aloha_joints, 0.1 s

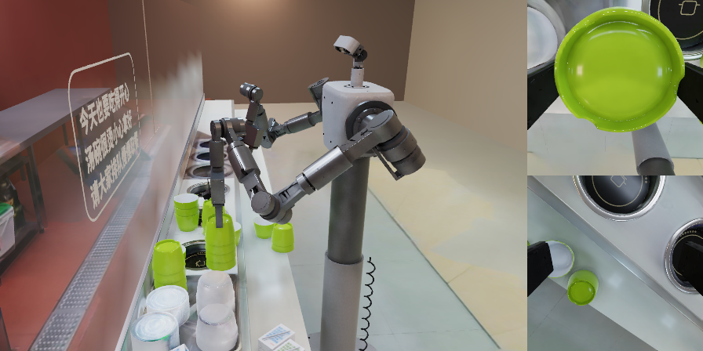R joints 149 -55 -101 -114 62 141 -1, 408 -423 373, 28 2 -96, 62 -77 16, 94. L joints -141 -95 143 -92 -44 122 -69, 505 165 349, 0 0 -100, 0 -100 0, 83. Camera 486 1497 989, -9 -93 -34, -99 10 0
[-2.454, -1.663, 2.496, -1.600, -0.761, 2.124, -1.204, 0.88, 2.596, -0.952, -1.763, -1.995, 1.089, 2.452, -0.018, 1.00]

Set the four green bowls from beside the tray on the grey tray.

[-2.476, -1.577, 2.448, -1.572, -0.777, 2.094, -1.098, 0.44, 2.590, -0.951, -1.759, -2.004, 1.093, 2.456, -0.013, 1.00]
